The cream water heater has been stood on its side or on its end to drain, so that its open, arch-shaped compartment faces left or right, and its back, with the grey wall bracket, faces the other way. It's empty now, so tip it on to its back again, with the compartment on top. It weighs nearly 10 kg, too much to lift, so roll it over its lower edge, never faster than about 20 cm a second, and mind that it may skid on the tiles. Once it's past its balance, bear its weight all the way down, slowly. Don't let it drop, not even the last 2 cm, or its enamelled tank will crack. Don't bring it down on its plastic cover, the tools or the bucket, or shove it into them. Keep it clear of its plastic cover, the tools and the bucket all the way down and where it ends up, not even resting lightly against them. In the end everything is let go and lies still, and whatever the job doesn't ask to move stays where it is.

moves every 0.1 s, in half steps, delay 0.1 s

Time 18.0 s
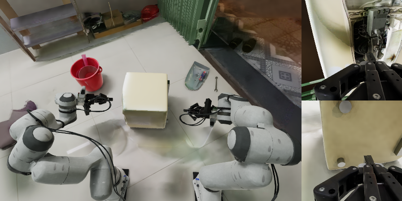C559 R558757386412537531529490595000e595642290 L429751403594531516468595503000e380665292

R573442539
R566442543
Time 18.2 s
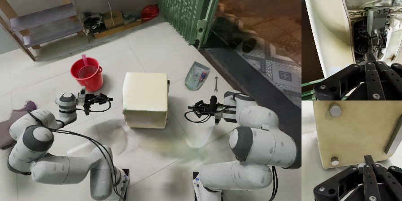C559 R566750390412536532530489595000e596642289 L429751403594531516468595503000e380665292

R558442548498500501500
R559444550
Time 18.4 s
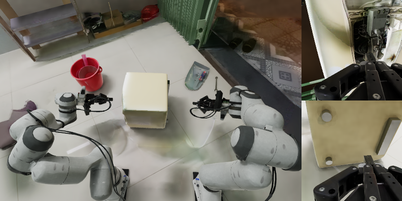C559 R573744395412536532530490595000e597642289 L429751403594531516468595503000e380665292

R547454543
R534462535
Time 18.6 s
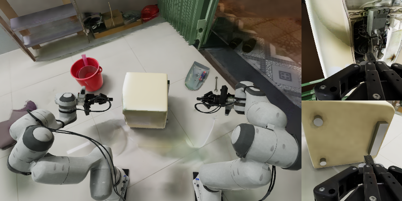C559 R579738400412536532531490595000e598642291 L429751403594531516468595503000e380665292

R514484517
R503496505
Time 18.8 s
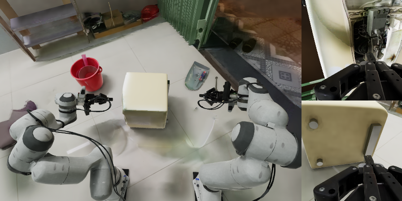C559 R580736403412536532530490595000e598642292 L429751403594531516468595503000e380665292

R499504498
hold
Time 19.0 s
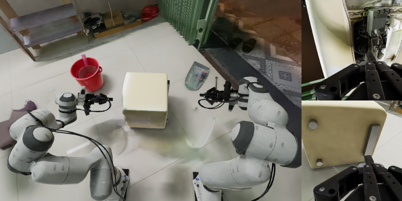C559 R580736402412536532530490595000e598642292 L429751403594531516468595503000e380665292

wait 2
L524508501500498500500
L549514502500496500500
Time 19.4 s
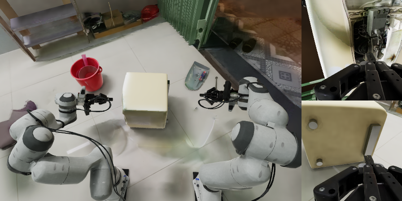C559 R580736402412536532530490595000e598642292 L430751403594531516468595503000e380665293

R498502501 L570518505501494502500
L569516508501492502500
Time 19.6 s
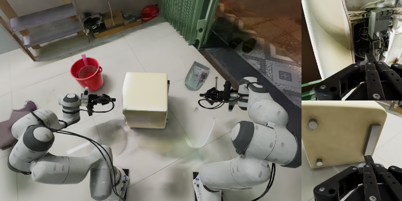C559 R580736402412536532530490595000e598642292 L438753404593531518468595503000e381664293

L541510504
R498500501 L532506505
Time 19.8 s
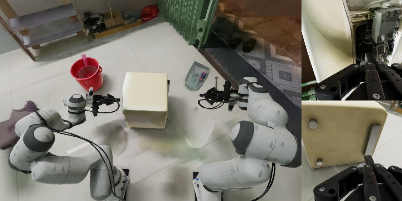C559 R580736402412536531530490595000e598642292 L444755404593532520467594502000e381664294

R497502502 L532504508502498499500
R496504500 L534504509
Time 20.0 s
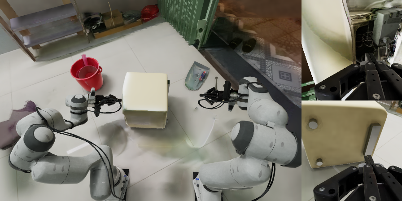C559 R580736402412536532530490595000e598642292 L446755405593532520467594502000e381664294

R496504500 L525504505500496500500
R497504502 L507496503
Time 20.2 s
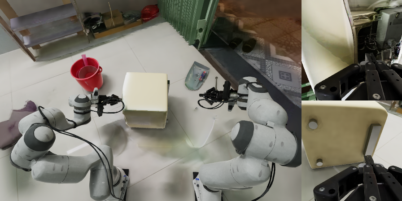C559 R580737402412536531530490595000e598642293 L449756405592532521467594502000e381664295

R495506503 L504494500
R493508504 L503492501
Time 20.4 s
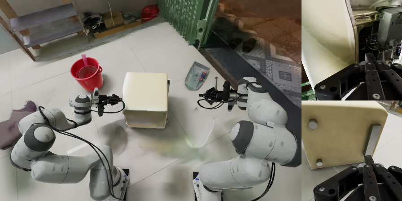C559 R579737403412536531530490595000e598643293 L450755405592532521467594501000e381664295

R493508504 L502490499
R494506502 L504490500
